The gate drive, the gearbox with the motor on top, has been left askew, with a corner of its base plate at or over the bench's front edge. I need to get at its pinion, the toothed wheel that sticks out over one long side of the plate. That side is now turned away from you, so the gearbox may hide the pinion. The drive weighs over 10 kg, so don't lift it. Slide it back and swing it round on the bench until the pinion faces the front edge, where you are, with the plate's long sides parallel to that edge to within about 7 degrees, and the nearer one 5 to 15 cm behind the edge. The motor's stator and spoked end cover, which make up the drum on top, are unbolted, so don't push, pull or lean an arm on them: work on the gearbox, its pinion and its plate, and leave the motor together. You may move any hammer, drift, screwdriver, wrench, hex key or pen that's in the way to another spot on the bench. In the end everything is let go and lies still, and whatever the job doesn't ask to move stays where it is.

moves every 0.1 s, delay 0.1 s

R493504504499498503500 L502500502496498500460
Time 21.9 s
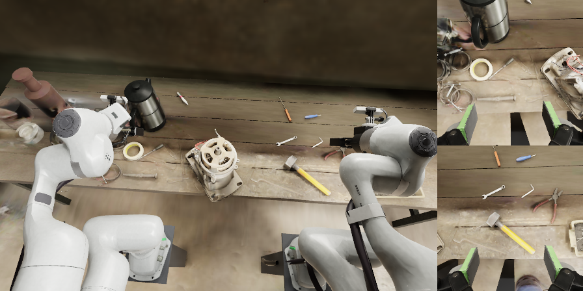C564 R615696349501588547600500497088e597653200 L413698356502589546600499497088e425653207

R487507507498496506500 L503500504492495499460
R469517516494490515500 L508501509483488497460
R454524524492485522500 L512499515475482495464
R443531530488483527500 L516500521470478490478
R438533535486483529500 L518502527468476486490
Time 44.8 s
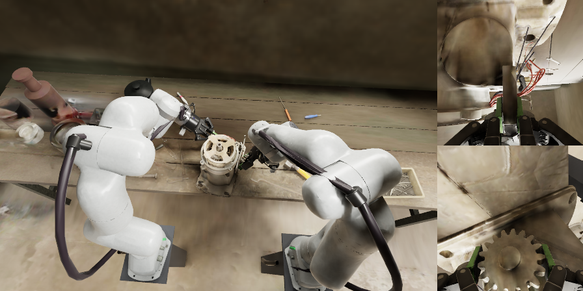C564 R528776360447584491459465416077e576635288 L496752382577558473533500594018e432638308

R471480461493502506490 L520478561512499499490
R471482460493502506490 L521481559512499499490
R470482460493502506490 L522481559512499499490
R470480459493503506490 L523480559512500499490e507513518
R469479459493504506490 L525481560512501499490
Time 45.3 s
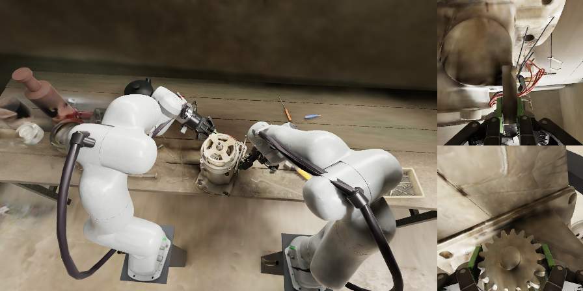C564 R528776360447585493455465418077e577634288 L497752383576558471537499593018e432639310

R468477459493505505490 L525479559512501499490
R468479459493504505490 L526481558512501498490e508514519
R468479459493505505490 L527482558512502499490
R468479459493504506490 L527481558512501499490e508514519
R468477460492503506490 L526480559512501499490e508514519
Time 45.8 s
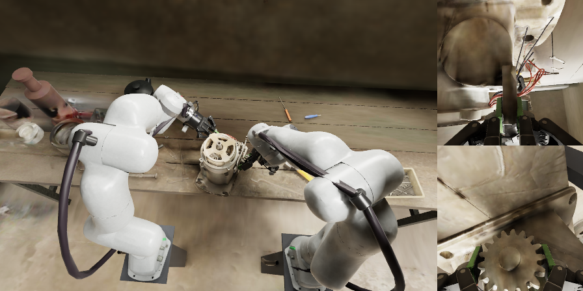C564 R528776359447585495452465419077e577634287 L498752383575558469539499592018e433640311

R468480460492502506490 L526483558512500498490
R468481461493501506490 L524485556512498498490
R500500500500500500490 L500500500500500500490
hold
L499500499
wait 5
R493496492498501502490 L505494511502499499490
R486491484495502503490 L511486523504497498490
R482487480494503504490 L515480530506496497490
R477483475492503505490 L519476538507495496490
R475481472491504506490 L521474541508495496490
R473478470491504506490 L524473545508495496490
R471476469490505507490 L526473546509495496490
R470474468490506507490 L528474547509495495490
R469472467490507507490 L530474548509496495490
R468470466490508507490 L532475549509497495490
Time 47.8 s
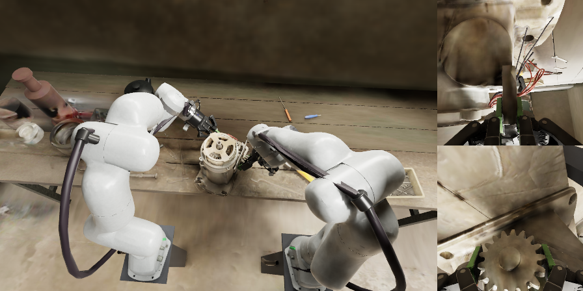C564 R528777359448585496450465421077e577634286 L499752384574558467542498591018e433641312

R467469465490509507490 L534475549510498495490e507510513
R467469464490510507490 L535475549510499495490
R466470465491509507490 L534476548509500496490
R465470465491509507490 L535475549510501496490e508512515
R465471465492509508490 L536476549510501496490
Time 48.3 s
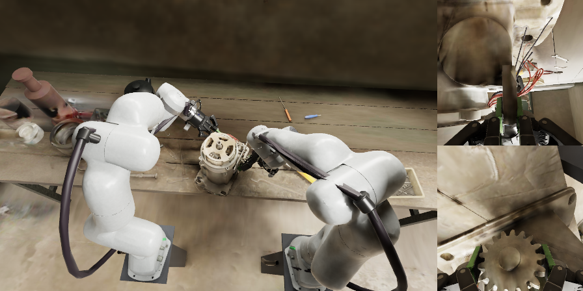C564 R528777358449586497446465424077e578633286 L500752384574558466543498590018e434641313

R464474465492508508490 L536479547510501496490
R500500500500500500490 L500500500500500500490
R500500500 L500500500
R500499500 L495499499
R501498500 L495499499
R501497499 L495499499
R501497499 L495499499
R502496498 L495499499
R502495498 L495499499
R503494497 L495499499
R503493497 L495499499
R503493497 L495499499
R502492495500500500490 L497499501
R500491494499500501490 L498498503501500500490
R500491494 L498498503
R500491494 L498498503
R500491494 L498498503
R500491494 L498498503
R500491494 L498498503
R500491494 L498498503
R500491494 L498498503
R500491494 L498498503
R500491494 L498498503
R500491494 L498498503
R500491494 L498498503
R500491494 L498498503
R500491494 L498498503
R500491494 L498498503
R493492488497501502490 L504497514503498499514
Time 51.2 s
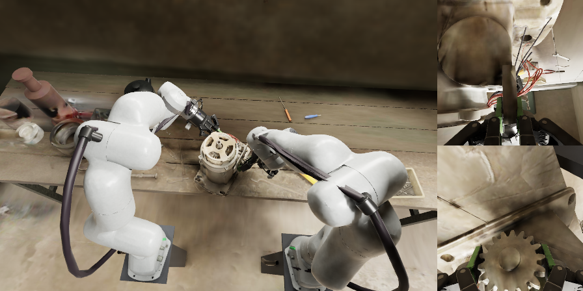C564 R528777357449586498443464426077e578633285 L501752385574558465544498590018e434642314

R485493482495502502490 L510495525505497499500
R480493478494502503490 L515493532506496498500
R475492473492503503490 L518492536507496498496
R472490471491503504490 L520494535507497498490
R469488469490504504490 L522493538508497498490
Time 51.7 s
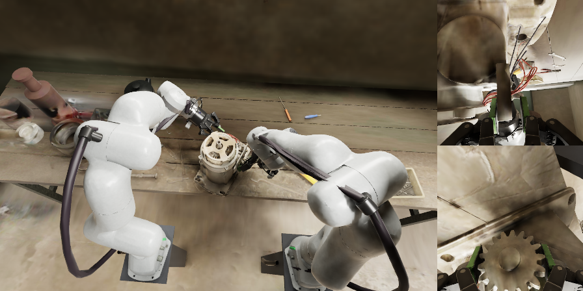C564 R528777357449586498443464426077e578633285 L501751386575557466543497590027e434642314

R467488468490504504490 L525491544510496499500e506509511
R466487466490505504490 L527491544510497499500
R464485466490505504490 L529490545510498498500
R463485465490505504490 L531490545510498498500
R463486464490506504490 L533490544510499498500
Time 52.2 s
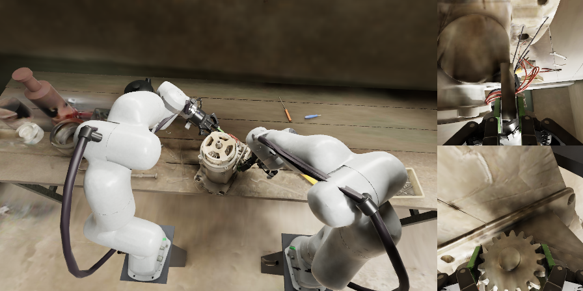C564 R528777357450586498441464428077e578633285 L501751386575557466543497590022e434642314

R462484464491506505490 L534489544510500498500
R461483464491506505490 L536490544509501498500
R459481464491506505490e510493484 L537488544509502498500
R458480464491507505490 L539489544509502497500
R458478465492506505490 L539489543508502497500
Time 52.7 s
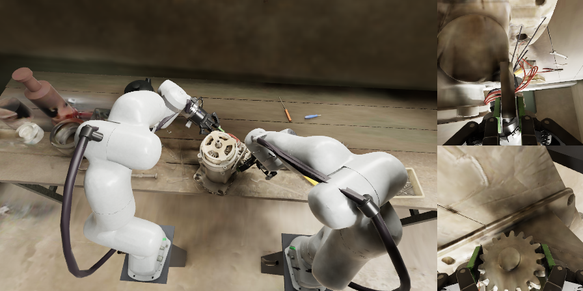C564 R528777356451587499437463432077e578633284 L501751387574558465545496589022e434642314

R457478465492505506490e513492483 L540490541508502497500
R457478464492506506490 L542491541508503496500
R456479465493506506490 L544489541508504496500e512519521
R456479467494506507490 L546489541509505496500
R455480468494505507490e509494485 L547488541509504496500e513520522
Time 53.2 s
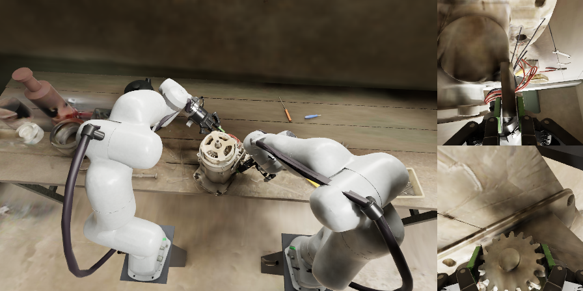C564 R528777354452588499433463435077e578632283 L501751387573558463548496588022e434643315

R454479467494506507490 L549488541509506496500
R453480467494507507490e508494484 L550489540508505496500
R452478467494508507490 L551489540508504496500
R451476468494506507490 L551490539508503496500
R450474469495505508490 L551491537508502496500
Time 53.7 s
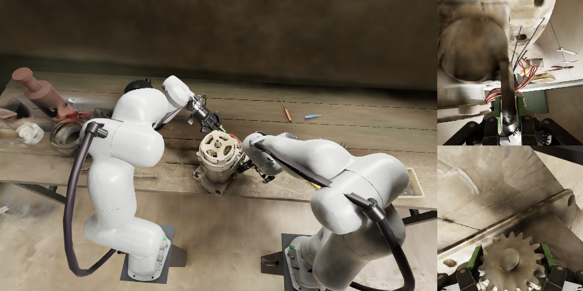C564 R527777354453588502429464439077e578632282 L503751387570558459554495584022e435645317

R449474469495504508490e511493484 L550491536507502496500
R448473469495506508490 L552491536508502496500
R447472469495505509490e512493483 L552491535507503496500
R446471469495506509490 L555489535508504495500e516521520
R446471471496506509490 L556488534508505496500
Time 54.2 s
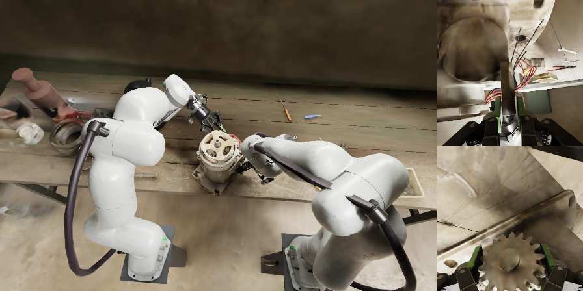C564 R527777353455589503427464442078e578632281 L503750387569558457556495583022e435646318

R444469471496507510490e513493482 L557488534507504495500
R443469470496508510490 L558489534508503495500
R442467471496507510490e513492481 L557490533507502495500
R442465471496507510490 L556491533507501495500
R442467472496505510490e513493483 L556490532507501495500e515517515
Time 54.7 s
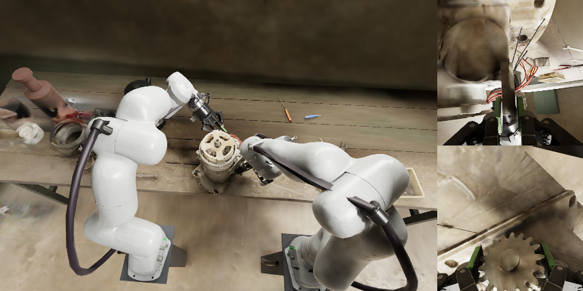C564 R527777352455589504425465444078e578632281 L503750388566559454560495580022e436647320

R443467472496505510490 L556490532507501495500
R443468474496502511490e512494485 L554491531507500495500
R442468474496503511490 L555491531507500495500
R442470473497503511490 L556492530507501495500
R442472473497502511490e508495486 L555494530507501495500
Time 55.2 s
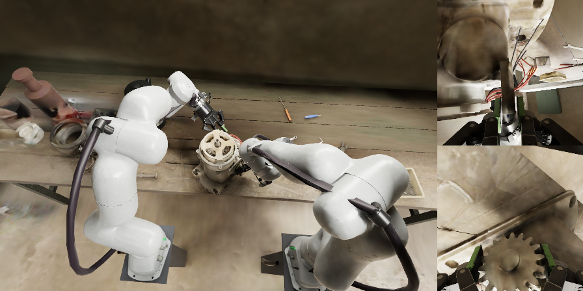C564 R527777351456590505422465448078e578632280 L504750388565559452562495579022e437648321

R441473473497504511490 L556494529507501495500
R441472473497503511490 L559493529508503495500e517519516
R440472474497504511490e506495486 L560493528508504495500
R439470474497505511490 L561491528507504494500
R438469474497504511490e508495485 L560490528507502494500
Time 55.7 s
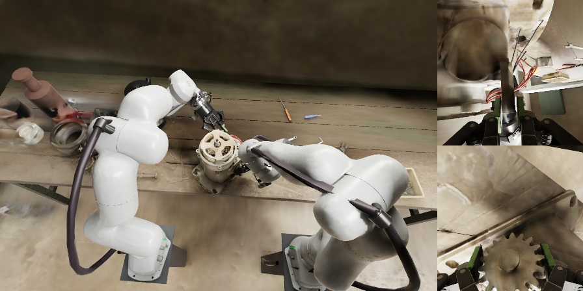C564 R527777351456590507421465449078e578631280 L504750388564559451564495577022e437648321

R439469475497504511490 L559489529507501494500
R440471475496502511490 L557490528507500494500
R440472476497501512490 L557491527507501494500
R440474475497502512490 L558493526507502494500
R440475475497503512490 L559493526507502494500
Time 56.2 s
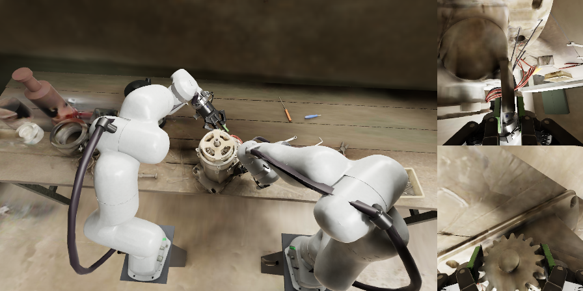C564 R526777350457590509418466453078e578631279 L506750388563559449566494575022e437649322

R440477475497502511490 L559494524507503494500
R440477476497502511490 L559494523507503494500e517520516
R440477476497503511490 L560495524507504494500
R440475477497503511490 L560493524507504494500
R439474479497502511490 L559492524506504494500
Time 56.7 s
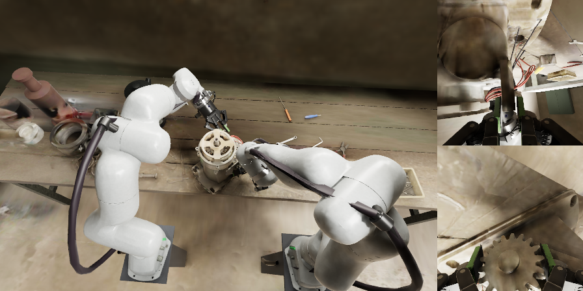C564 R525777349457590512416466457078e578631279 L507749388561560448569494573022e438650323

R438472479497502511490e503497488 L559492524506503494500
R439472479497502510490 L559492524506502494500
R439473479497501511490e503497489 L558492524507501494500
R439472480497501510490 L558492524507500494500
R439472480497501511490 L557491524507500494500
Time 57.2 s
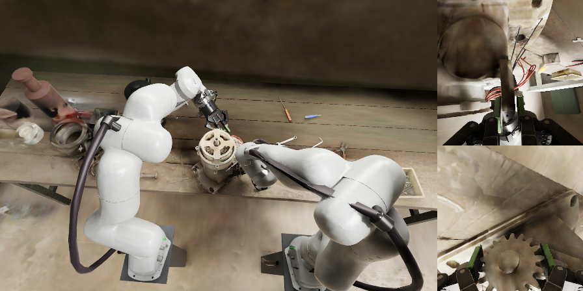C564 R525777349458590513415466459078e578631279 L507749388559560445571494570022e439652324

R500500500500500500490 L500500500500500500500
hold
hold
L503499498
L506499497
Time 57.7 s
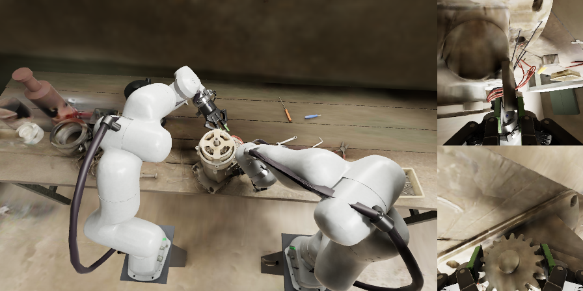C564 R525777348458590513415466460078e578631279 L506750389559560446571494571022e438652324

L507499496
L507499497
L505500498
L503500499
hold
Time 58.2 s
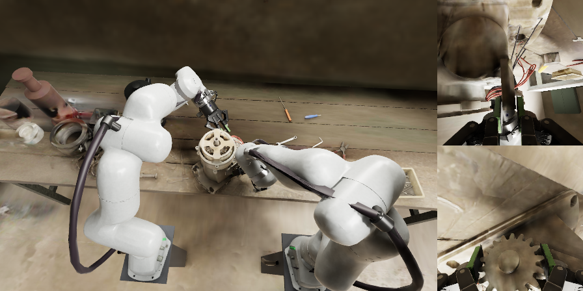C564 R525777348458590513415466460078e578631279 L507749388559559445571494570022e438652324

hold
hold
R500500500500500500514 L500501501500500500506
R500500500500500500510 L500501501500500500506
R500500500500500500510 L500501501500500500506
R500500500500500500507
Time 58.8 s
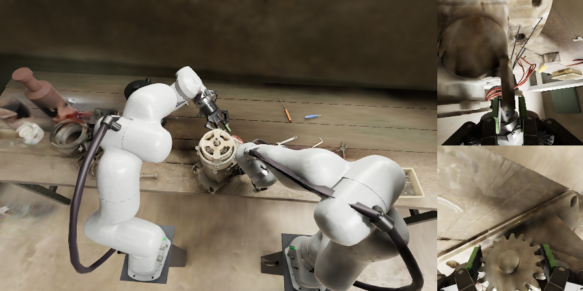C564 R525777348458590513415466459084e578631279 L508749388559559445571494570028e439652324

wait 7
R499500501500499500500 L500503500
R499499502501497500500 L500505500
R499499503503493500500 L500508500500500502500
R498499504505489501500 L500512499500499504500
R498498505506486501500 L500515499500499506500
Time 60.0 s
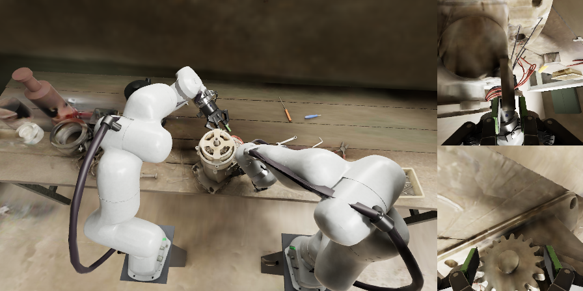C564 R525778348458590512417467456087e578631279 L508749388559559445571494570028e439652324

R499498506507486501500 L500518499501499507500
R499498507507487501500 L499519499501499507500
R498498508506488501500 L498519499501500507500
R497498508505491501500 L496517499501500506500
R497498508504494501500 L494515500501501505500
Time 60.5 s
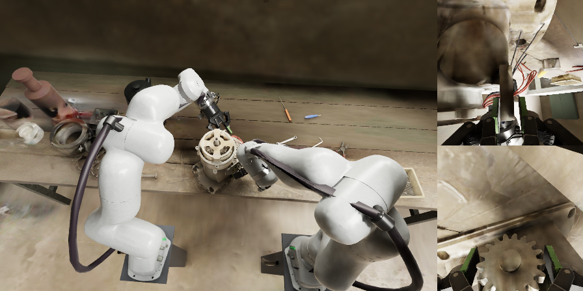C564 R525777348456589511425470441087e578631279 L509752387557562446570497571028e440652324

R497498508503496501500 L494513500501501504500
R498498507502498501500 L493511500501501504500
R498498507 L494511500501501504500
R498499507 L494510500501501504500
R498499506 L495510500501501504500
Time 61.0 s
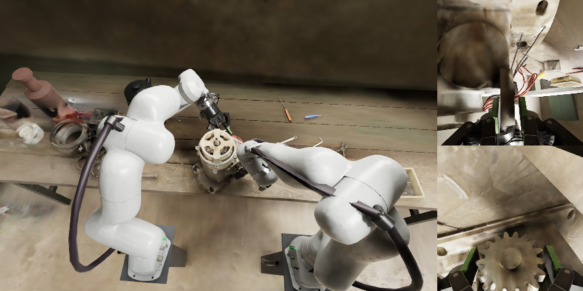C564 R524777349455589511427471437087e578631279 L509754387557562446570498572028e441652324

R499500504 L496508500501501503500
R499501502 L498505500
R500502501 L500503500
R500502500
R500502500
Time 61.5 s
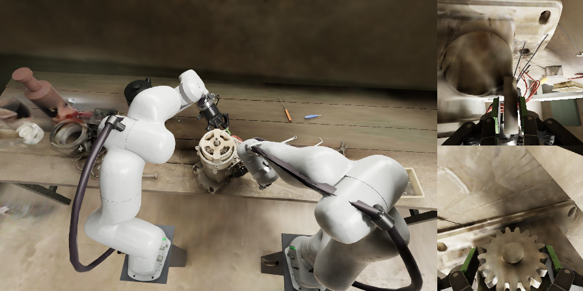C564 R524776350455588512428471437087e578631279 L508756387554564446570500571028e441652324

R500502500
R500502500
R500502500
R500502500
R500502500
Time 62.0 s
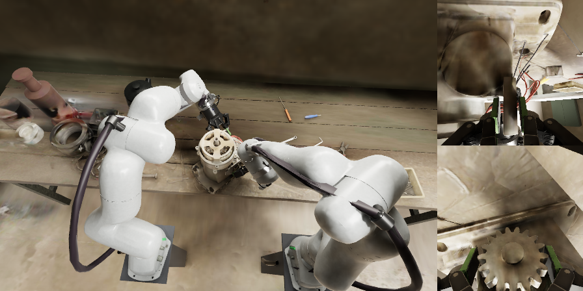C564 R524776350454588512428471437087e578631279 L508756387554564446571500571028e441652324

R500502500
R500502500
R500502500
R500502500
R500502500
R500502500
R500502500
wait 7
R499500500500499500460
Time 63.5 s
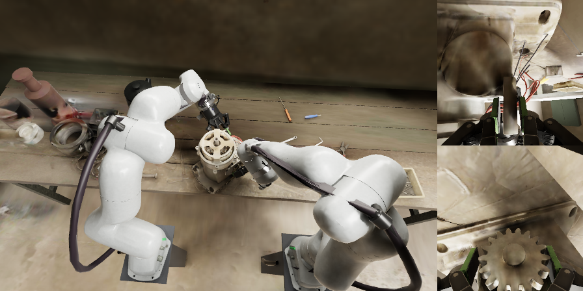C564 R524777351455588512428471437087e578631280 L508756387555564446570500571028e441652324

R499500500500499500460
R499500499500500500460
R505500502501500499460
R505500502501500499460
R505500502501500499460
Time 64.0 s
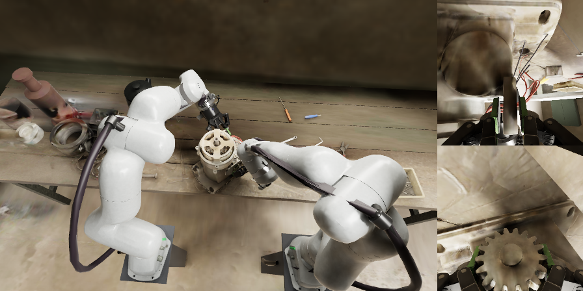C564 R524777350454588511428471437076e578631279 L508756387555564446570500571028e441652324

R505500502
R505500502
R505500502
R505500502
R493496495498501502490 L510499513503498499500
R480491487496501505490 L520498527505496498500
R472488481494502506490 L525497532506495497500
R463485476493502508490 L529496537507493496500
R459484473492502509490 L532495541507493496500
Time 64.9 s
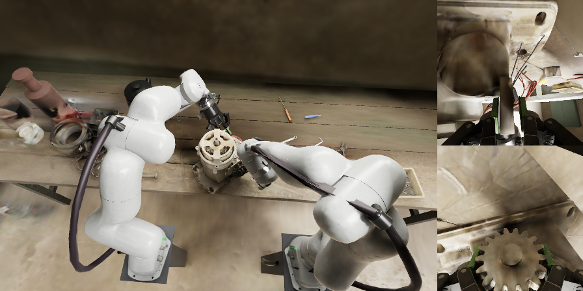C564 R524777350454588511428471437076e578631279 L508756388555565447570499571028e441652324

R454482471491502510490 L535495544508492496500
R452481469491503510490 L537494546509492495500
R450480468491503510490 L539494547509493495500
R448480467491504510490 L541494548509493495500
R447479467491504510490 L543494548509494495500
R446479466491504510490 L545494548509494495500
R444479466491504511490 L546494548509495494500
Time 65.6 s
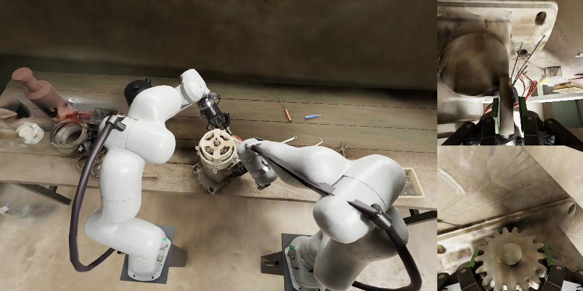C564 R523777350454588512427470439076e578632279 L508756388554565447571499570028e441653324

R500500500500500500490 L500500500500500500500
hold
L500500499
hold
L500500499500499500472
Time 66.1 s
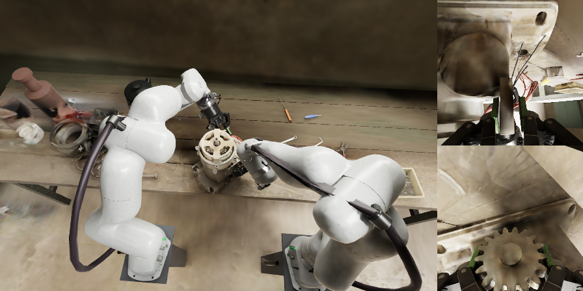C564 R523777350454588512427470439076e578632279 L508756388553566446572499569028e441653325

L500500499500499500472
L500500499500499500473
L503500503501498499482
L503500503501498499482
L503500503501498499482
L503500503
L503500503
L503500503
L503500503
R498499499 L505499504
R496498498499500501490 L507498505502498499490
R496498498 L507498505502498499490
R496498498 L507498505502498499490
R496498498 L507498505502498499490
R496498498 L507498505502498499490
R496498498 L507498505502498499490
R496498498 L507498505502498499490
R496498498 L507498505502498499490
R496498498 L507498505502498499490
R496498498 L507498505502498499490
R496498498 L507498505502498499490
R496498498 L507498505502498499490
R496498498 L507498505502498499490
R487492493498501503490 L514493509502497498490
R477485489497502506490 L521486513503496497490
R471479486496502508490 L527481518503496496490
R464474483495503509490 L534475522504495495490
R461470482494503510490 L537472524504494494490
R457466480494504511490 L541470526505494493490
R456465480493504511490 L543470526505494493490
R454464479493505511490 L545470526505495493490
R452464478493505512490 L547470526505495493490
R451464477493506512490 L549471525505496492490
R450465477492507512490 L551473524505497492490
R449464477492508512490 L553473523505498492490
R447462477492509512490 L555471523505499492490
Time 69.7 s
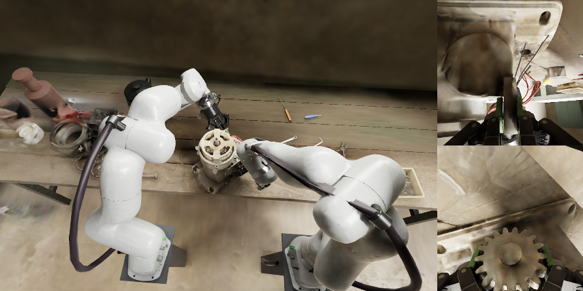C564 R523777350454588512426470440076e578632279 L507756387552565445573500569019e441653325

R446463477492510512490 L557473522505500492490
R445461478492510512490e517492483 L558472521505501491490e513513508
R445459479492511512490 L559473521504502491490
R445458481493510512490 L559471521504502491490e513514509
R446460481493508512490 L558474521504501491490
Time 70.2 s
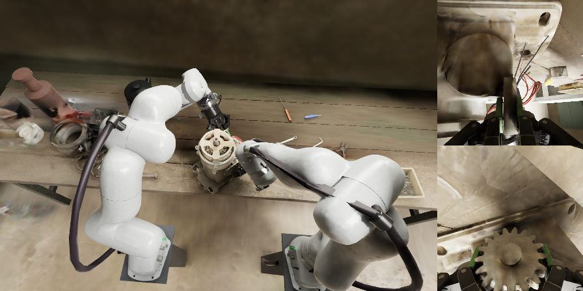C564 R523777349455589513423469443076e577631279 L508756387550566444574500567019e441653325

R446461482494507513490 L558476520504500490490
R446462483495506513490 L557476518503500490490
R445463483495506513490 L558479516503501490490e514514508
R445464482495507513490 L558480516503502490490
R444466482495508512490 L559478515503502490490e515516509
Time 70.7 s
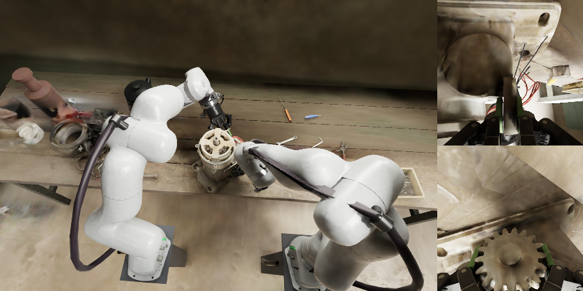C564 R523777349456589513421469448076e577631279 L509756387548566443576500564019e442655326

R444464483495509512490 L560477514503503490490
R443463484495509512490 L562475514503504490490e517518510
R443465484495509512490 L562474514503505490490
R442463484495509513490e511494486 L561472513502504490490
R442461485495509513490 L561474512502504490490
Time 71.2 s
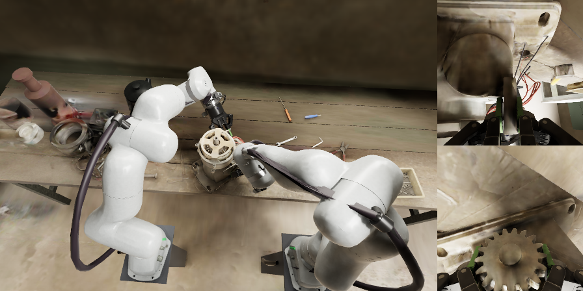C564 R522777348457589515419469451076e577631278 L510756387546566441579500561019e442656327

R441460486495509513490 L561474510502503490490e516515507
R442458487495508513490 L560473511502503490490
R442457488495507513490 L561471512502503490490e516515507
R443459488496507513490 L560472512502502490490e516515507
R443460489496506513490 L560473511502502490490e516514507
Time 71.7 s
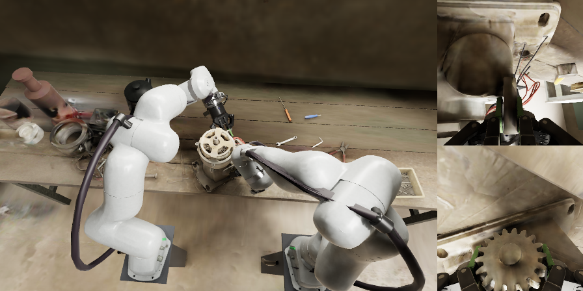C564 R521777347458589516417469455076e576632278 L511756387544567440581500559019e443657328

R443462488496507513490 L561474510502503490490
R442463488496507513490 L561472509502504490490e517515507
R442464488496509513490 L562471509502504490490
R441462488496509513490e509495488 L563469508502505489490e518517508
R440462489496510513490 L563470507501506489490e519518508
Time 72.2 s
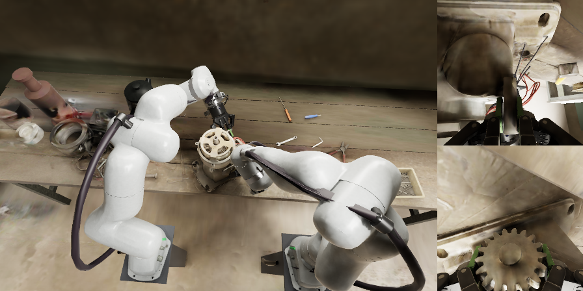C564 R521777347458589516416469457076e576632278 L512756386542567439582500557019e443658328

R440465489496509513490 L562473505501505489490
R440466490497508514490 L561476504501504490490e518516507
R440467490497509514490 L561479503501505489490
R440465492497507513490 L560477502500504489490e518517506
R440467491496508513490 L561476502501505489490e519517507
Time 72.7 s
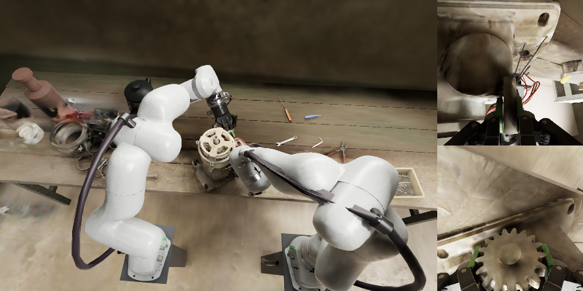C564 R521777346459589519413468462076e575632277 L513756386539567437585499553019e445660329

R439468491496509513490 L561476501500506490490
R439470491497508513490 L560478500501505490490
R438471491497508513490e498499492 L560480498501505490490e519516505
R438471491497509513490 L560481497501506490490
R438473492497508513490 L559482497500505491490
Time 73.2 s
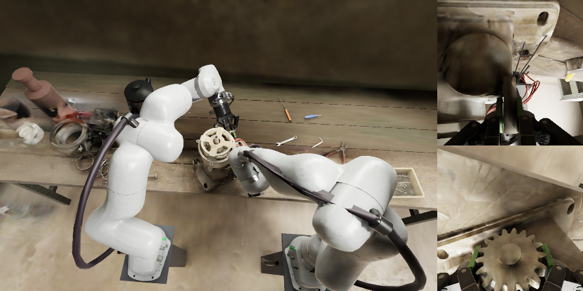C564 R520777345460589520411468467076e575632277 L515756385537567435588498548019e446661330

R437472492497508514490e497500493 L560480496500506490490e520518505
R437471493496509513490 L560479496500507490490e521519506
R437474493496508513490 L560482494499506490490e521518505
R437474494496508513490 L560483494499506490490
R437475494496508513490 L559484494499505491490
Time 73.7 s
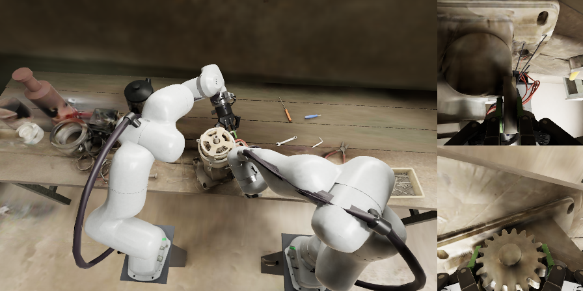C564 R519777344461589522410468471076e574632277 L516756385534566433590498544019e447663331

R438475495497506513490 L558484494500504491490e519515503
R438473496497506513490 L558482494500504491490e519515503
R438474495497506513490e496500494 L557481495500504491490
R439472496497506513490 L557481495500503491490
R500500500500500500490 L500500500500500500490
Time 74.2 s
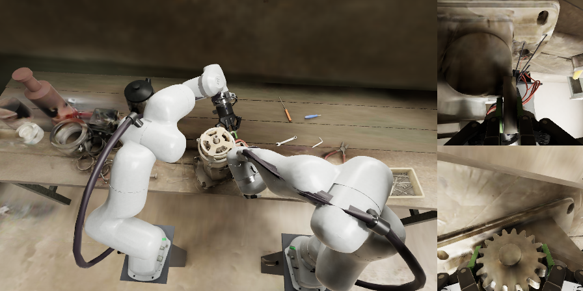C564 R519777344461589523409468473076e573632277 L516756384532566432591498541019e447664331

hold
R501499500
R501498499
R501498499
R502497499
R502496498
R503495498
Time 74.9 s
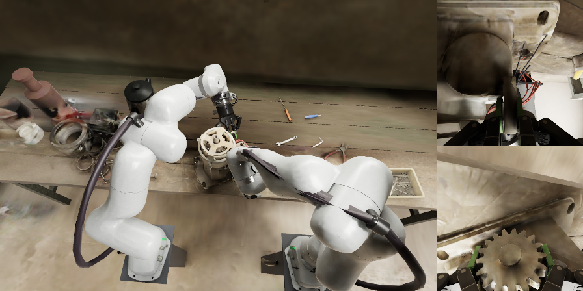C564 R519777344461589523409468473076e573632277 L516756384532567432591498541019e448664331

R503494498
R504494497
R504493497
R504493497
R504493497
R504493497
R504493497
R504493497
R504493497
R504493497
R504493497
R504493497
R491486497499501503490 L515495502501499498490
R478480497499503507490 L529489504502498495490
R470476497499504509490 L537485505502498494490
R463472497498505511490 L545481507503497493490
R459471497498505512490 L549479507503497492490
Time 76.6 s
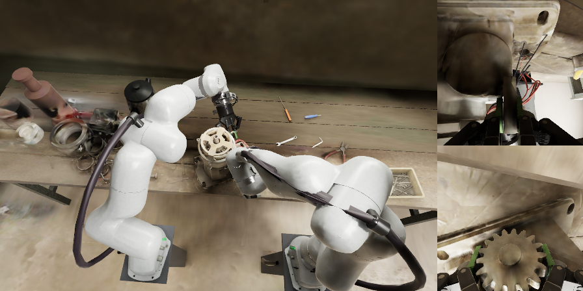C564 R519777344461589523409468473076e573632277 L516756384532567432591498541019e448664331

R454469497498506513490 L554478507503497491490
R452469497498507513490 L556478507503497491490
R450469496497507514490 L558478507503497491490
R449470496497508514490 L560478506503498491490
R447471496497509514490 L562479505503498490490
R446472496497510514490 L563482503503499490490
R445472497497511513490 L565480503503500490490e516511501
R444474497497511513490 L565480502503501490490
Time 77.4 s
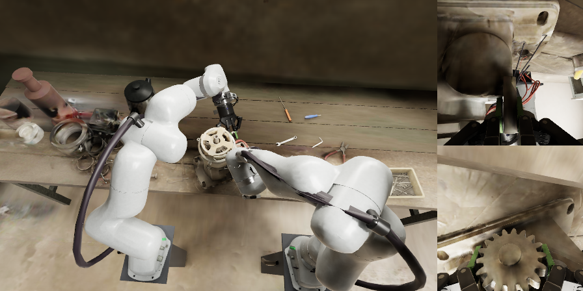C564 R519777344462589523409467475076e573632277 L517756384531567432591498540019e448664331

R443472498497512513490e497500495 L567478502503502489490e518514502
R443470499497513513490 L567477501503502489490
R444473499497512513490 L568476502503503489490e519515503
R445474500498511513490 L567475504503502489490
R444475502498510513490e495501497 L565478503502501490490
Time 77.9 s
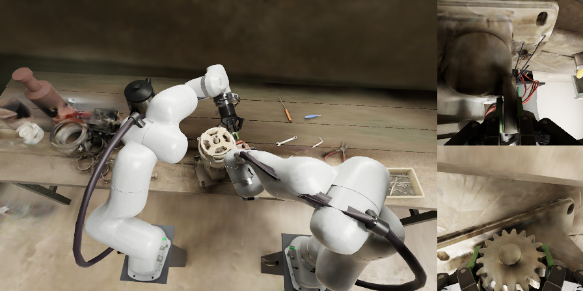C564 R518777343463590524408468480076e573632276 L518756383530567432592498538019e449664331

R443477501498511513490 L565480501502502489490e518516503
R443476502498511513490 L565479501502503489490
R443476503498511512490 L565477500501503489490e518518504
R442476504498511512490 L566475500501504489490e519519505
R442478504498512512490 L566474500501505489490
